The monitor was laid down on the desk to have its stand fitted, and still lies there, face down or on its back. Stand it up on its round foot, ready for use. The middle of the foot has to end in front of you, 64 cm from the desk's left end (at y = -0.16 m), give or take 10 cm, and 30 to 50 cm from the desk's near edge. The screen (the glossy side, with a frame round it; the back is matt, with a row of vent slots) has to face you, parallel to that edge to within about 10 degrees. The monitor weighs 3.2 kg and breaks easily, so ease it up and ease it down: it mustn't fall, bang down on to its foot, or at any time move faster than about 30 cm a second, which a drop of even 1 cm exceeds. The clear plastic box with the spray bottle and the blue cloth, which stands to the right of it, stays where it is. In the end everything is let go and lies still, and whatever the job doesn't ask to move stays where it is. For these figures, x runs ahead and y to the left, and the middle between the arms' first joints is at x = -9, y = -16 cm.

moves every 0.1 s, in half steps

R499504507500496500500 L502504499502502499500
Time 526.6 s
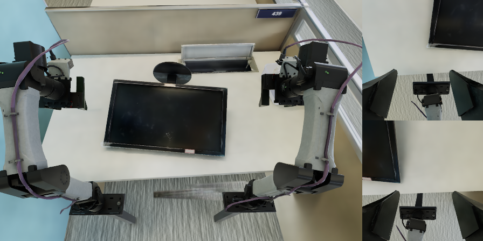C559 R587642357499586551600501501087 L411644353500588548600500499087

R497508517501492502500 L504510498502504499500
R493518539502482504490 L509524495504510495490
R489526562504472507490 L514528493508518494490
R485534581506464508484 L522534491516524492482
R481538590510460511490 L524536494520530490488
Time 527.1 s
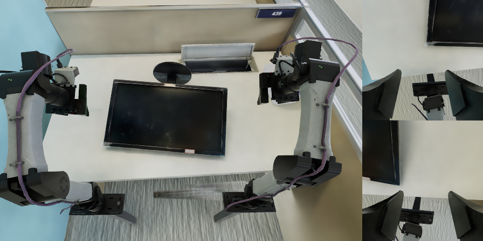C559 R586647364491587549599504511071 L412652351505589546600498493070

R482530579512462510494 L524528499521528492493
R482528579514462511489 L526532503524530490487
R482528583516460510489 L529540503526532489488
R482526574514462511493 L527538500524530490492
R481534577516460510489 L530538501527530491487
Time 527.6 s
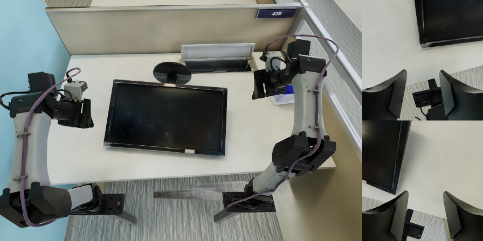C559 R584655377476584548595509531056 L416664348517585550597493479053

R480534580520458512489 L530542502529532490488
R483526572519462511493 L529538499527530491492
R482534574520462512489 L530542498529532490487
R481540577522460513489 L532546497533532490487
R481530568522464513493 L531542495529530492492
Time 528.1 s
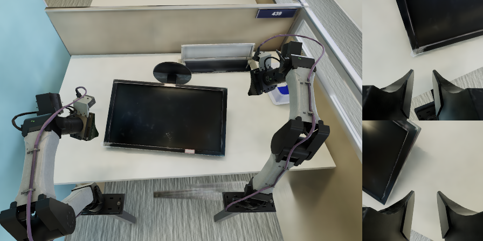C559 R581664390462579548586511550037 L420677344529579555593491464031

R479536569522462513488 L535542493531530491488
R479540569523460515489 L537542497534532492488
R478538563522464513493 L533542494530528494492
R481540564525464514489 L535544493532530493489
R479536565531462516489 L534546496534530492490
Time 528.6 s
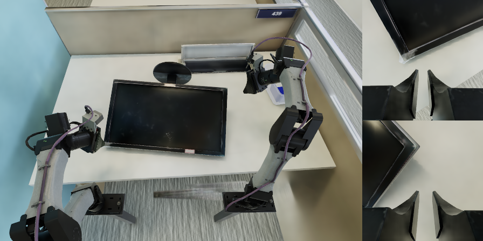C559 R579673400448572546574511567019 L425690340540571559587493450012

R480534557528464515493 L531542495532528493494
R477544557527464518492 L532546497531530491500
R474548558530462519493 L530546501535534489500
R474536549527468518500 L526538503530530489500
R466538549525466519494 L525536505531530486491
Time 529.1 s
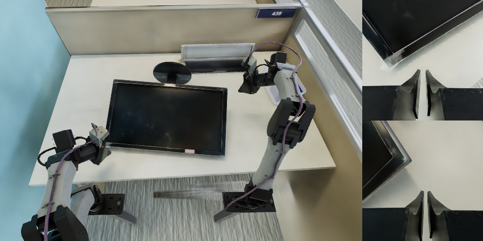C559 R576685410435563543560507580003 L429704337550562560579495439005

R461532547524466521494 L523530511533530485491
R458530546523466520500 L522534507529528485500
R459520543522470520500 L522524507527526486500
R460504536521474519500 L519508511528522488500
R457494531520476517500 L516500510526518489500
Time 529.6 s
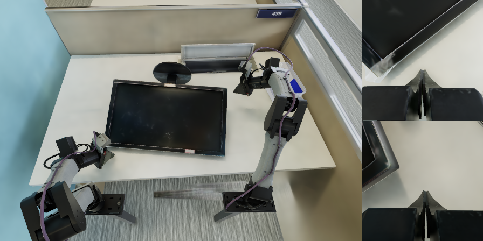C559 R573694416425554537548506588000 L431713337561554559571496430000

R458492524516478514500 L514498506521516489500
R460494518512480514500 L515498503517514489500
R464496514509484513500 L515498499514512488500
R468498507505486513500 L516496496512510489500
R469500505505486513500 L518496495510508488500
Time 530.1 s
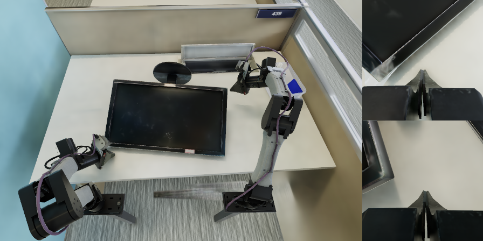C559 R570695419421550535542501591000 L431714338564549559568500426000

R467500506505486513500 L518498495510508488500
R466500504503486514500 L517498494509506487500
R470496502502488513500 L515496495507506487500
R473492500501490511500 L515492495506506490500
R478490496501492511500 L515490495506506490500
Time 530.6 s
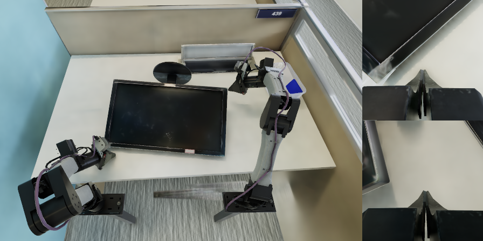C559 R568697421419548534539500592000 L431715338566547559567501425000

R479490495498492510500 L515490495504504489500
R479490495498492510500 L515490495504504489500
R479490495498494510500 L514492493502504490500
R480494492497494508500 L511496495501502493500
R485500492496496506500 L506498495
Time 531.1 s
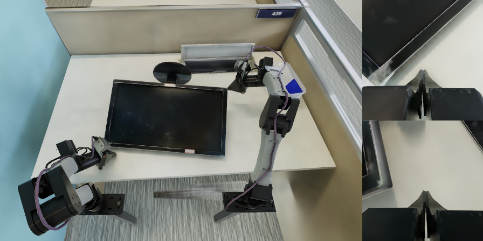C559 R566695421417545532536500593000 L433714338568543559565501424000

R493502495 L504500495
hold
hold
R504498503
R504496503
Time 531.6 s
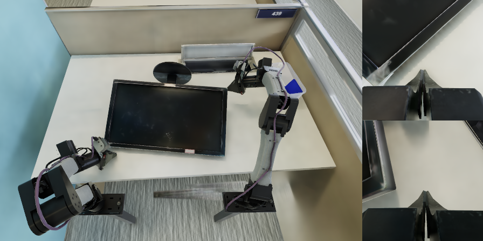C559 R565695420416544531535502594000 L433714338569542559565501424000

R504498503
hold
hold
R487498500500496500500 L500502504
R471496501500490500500 L501502511498502501500
R451494500500482500500 L501502520
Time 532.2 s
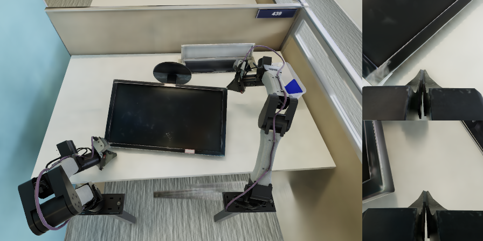C559 R564694422415544530534500594000 L433714337569542559565499424000

R435494495498476501500 L500504527498504501500
R431498488496474500500 L495502534
R436500481492476502500 L490498541505504504500
R460504471487484502500 L483492547509502509500
R480508461484492504500 L481490550512500510500
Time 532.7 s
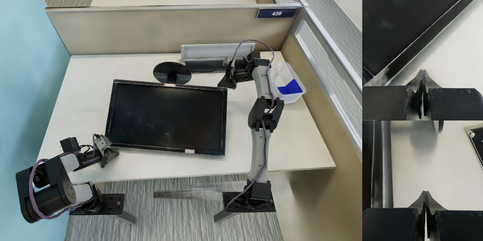C559 R553693423412544519520498598000 L435715340572542555562496422000

R493510454481496503500 L475484553516500514500
R497508459481498503500 L471478557522498516500
R499488458485500501500 L465474563524498517500
R500480455486500498500 L462474566524500517500
R500480439479500499500 L457472574525500514500
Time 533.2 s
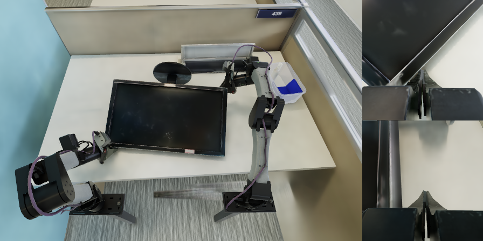C559 R553697419412545515519506598000 L433714344571541557562501422000

R497480423474498497500 L450468586531502516500
R498480409472498494500 L444464598535502516500
R500478399475496490500 L443460608537504515500
R501478392476496488500 L443458617538506512500
R503478391479494486500 L444456620539506510500
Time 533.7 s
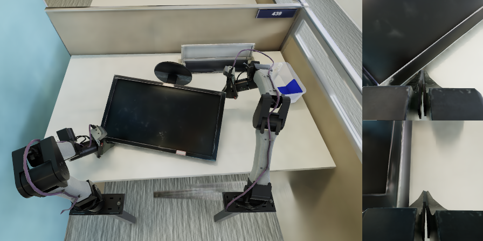C559 R554697408413547510518512598000 L427715352571541558564498423000

R502478411483496488500 L455456601539508511500
R500480417486496489500 L462456598539508511500
R499482422487494488500 L466456596539508511500
R497484419487494488500 L467456598539510510500
R498484429486496489500 L471456589539510510500
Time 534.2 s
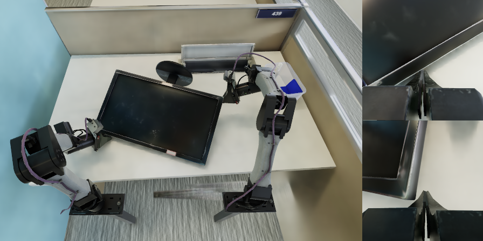C559 R554696400414550508517513598000 L423715359571540558564498423000

R497484432486496489500 L476456586539510510500
R494484436486496489500 L480456580537510510500
R494484436487496491500 L481456582536510509500
R493484434487496491500 L481456582536510509500
R497484445493496490500 L482456583537510510500
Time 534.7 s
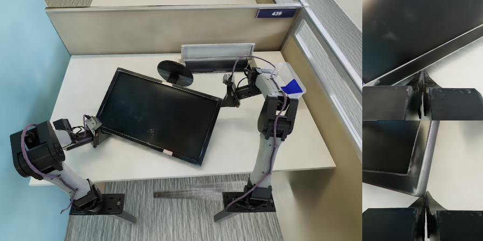C559 R554696393415553504516517597000 L421715364571538559564498423000

R497482450495496489500 L482456583537510510500
R500482455497496490500 L482456583537510510500
R502482463497496490500 L484456580538510512500
R502484470498496492500 L485456573538510512500
R502484472498496492500 L488456569539508514500
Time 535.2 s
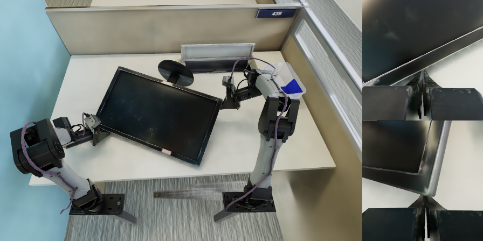C559 R553696390416554503515518597000 L420715366572538559564497423000

R501484475498498492500 L488456569539510514500
R501484475499498494500 L488456569539510514500
R502484477499498494500 L488456569539510514500
R501484479499498494500 L488456569539510514500
R500490487 L488456569539510514500
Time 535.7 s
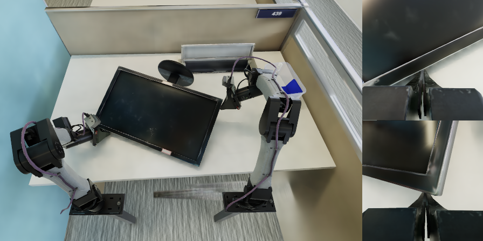C559 R553693388417556502514517597000 L420715366572538559564497423000

R500500491 L488456569539510514500
R502506495 L488456569539510514500
R501506497 L488456569539510514500
L488456569539510514500
L488456569539510514500
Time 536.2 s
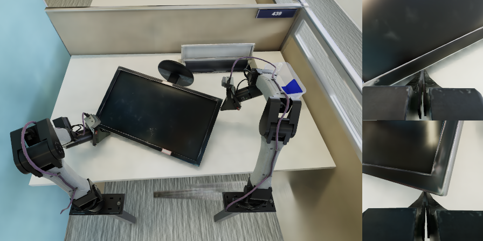C559 R553694387418557501514518597000 L420715366572538559564497423000

L488456569539510514500
L488456569539510514500
R503500501497504504514 L488456569539510514500
R507500501496506505506 L488456569539510514500
R514496497487514509506 L488456569539510514500
R520492494480522513500 L488456569539510514500
R521492494474526515506 L488456569539510514500
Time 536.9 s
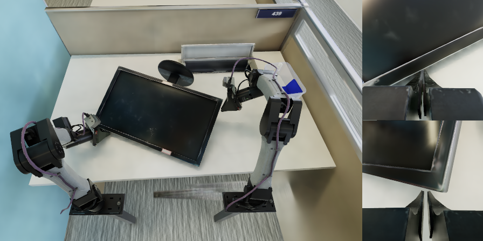C559 R555694386417556502517522596006 L420715366572538559564497423000

R518490495472528519505 L488456569539510514500
R512486496474526520507 L488456569539510514500
R506486495472526521500 L488456569539510514500
R504488495472526521507 L488456569539510514500
R503488501474526520505 L488456569539510514500
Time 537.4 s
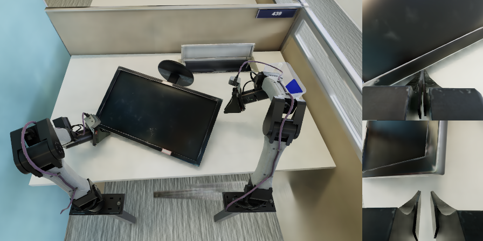C559 R558694384414551506528538588017 L420715366572538559564497423000

R503486505476526519508 L488456569539510514500
R503486510478526518505 L488456569539510514500
R503486514480526519508 L488456569539510514500
R502486517482526518505 L488456569539510514500
R503484519485526519508 L488456569539510514500
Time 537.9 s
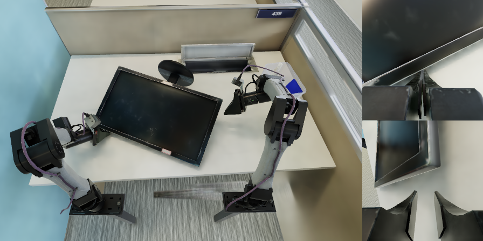C559 R558694383412546508536554576028 L420715366572538559564497423000

R504484521485526519505 L488456569539510514500
R505480522487528518508 L488456569539510514500
R506478524487528518506 L488456569539510514500
R506478524488526517509 L488456569539510514500
R505478527488526517505 L488456569539510514500
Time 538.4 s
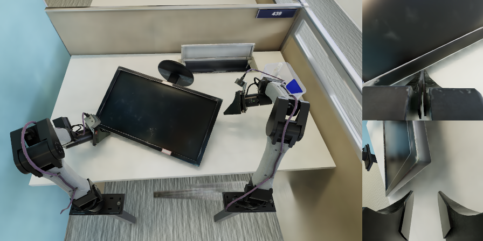C559 R558694383411542515542566562041 L420715366572538559564497423000

R506480524488526517508 L488456569539510514500
R506480524488526517505 L488456569539510514500
R506478526488526517508 L488456569539510514500
R506476526488526517505 L488456569539510514500
R506476526488526517508 L488456569539510514500
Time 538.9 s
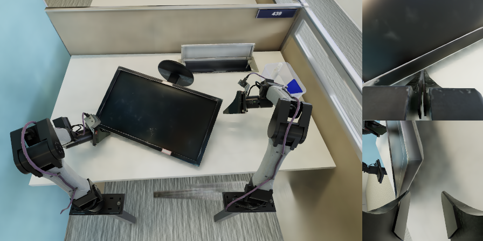C559 R558694383411540521545575548051 L420715366572538559564497423000

R508476525488526517506 L488456569539510514500
R509476527491524518508 L488456569539510514500
R509478527491524518505 L488456569539510514500
R509478527489526519510 L488456569539510514500
R509476527487528518507 L488456569539510514500
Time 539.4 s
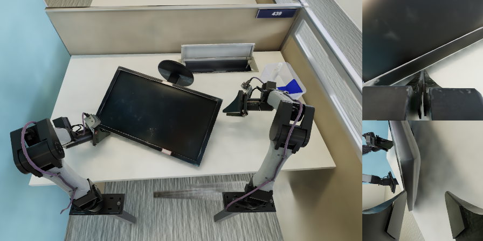C559 R559694383412538528545584529063 L420715366572538559564497423000

R500474531494522514505 L488456569539510514500
R490472537502516513500 L488456569539510514500
R476474541507510510500 L488456569539510514500
R465478542508506507500 L488456569539510514500
R453478544510504506500 L488456569539510514500
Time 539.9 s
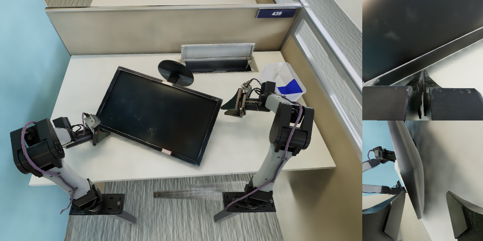C559 R555693386413535534542589517068 L420715366572538559564497423000

R452480542511504504500 L488456569539510514500
R466482540512506501500 L488456569539510514500
R475482540512506501500 L488456569539510514500
R481480539513506500500 L488456569539510514500
R482482536513506500500 L488456569539510514500
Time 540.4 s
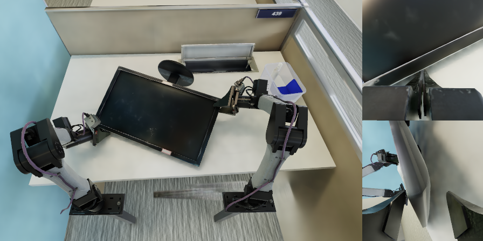C559 R548692389412534534541590516068 L420715366572538559564497423000

R482486531513506500500 L488456569539510514500
R489486528513504500500 L488456569539510514500
R490484530513504500500 L488456569539510514500
R489482530513504500500 L488456569539510514500
R489484530513504498500 L488456569539510514500
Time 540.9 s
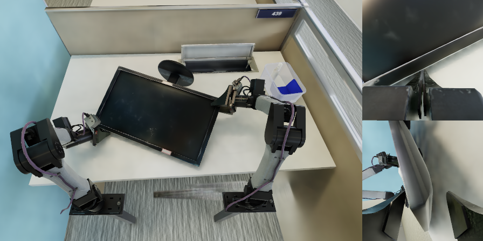C559 R545692390412534534541590514068 L420715366572538559564497423000

R493484526514502497462 L488456569539510514500
R501486524515502499462 L488456569539510514500
R506484524515504499460 L488456569539510514500
R510496529513506495462 L488456569539510514500
R510496529513506495462 L488456569539510514500
